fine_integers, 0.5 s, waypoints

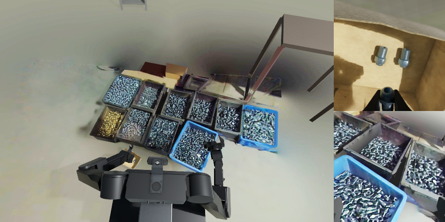R 423 -378 336, 93 -1 -36, 9 -96 27, 99. L 314 272 76, 9 -6 -99, -27 -96 3, 14. Camera -160 -41 1577, 55 1 -84, 4 -100 1
42270,-37816,33631,24304,3479,16699,9942,31427,27227,7593,30671,-4136,1547,1379

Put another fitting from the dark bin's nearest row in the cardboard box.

42273,-37814,33637,24303,3474,16697,9942,30966,27705,2359,30814,-4121,1259,0
